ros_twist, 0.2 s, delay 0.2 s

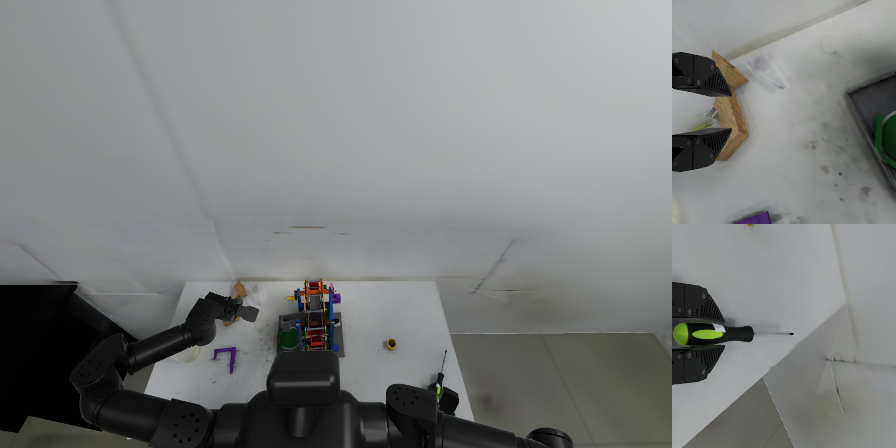R 149 -464 53, 67 -34 -66, -47 -88 -1, 25. L 440 315 116, 42 11 -90, -87 33 -37, 37. Camera -91 -56 1232, 67 -3 -74, -2 -100 2

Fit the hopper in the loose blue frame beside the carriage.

right_twist: {linear: {x: 0.078, y: 0.071, z: 0.016}, angular: {x: 0.00, y: -0.03, z: 0.75}}
right_gripper: {position: 0.000}
left_twist: {linear: {x: -0.008, y: 0.049, z: -0.035}, angular: {x: -0.52, y: 0.18, z: 0.40}}
left_gripper: {position: 0.037}
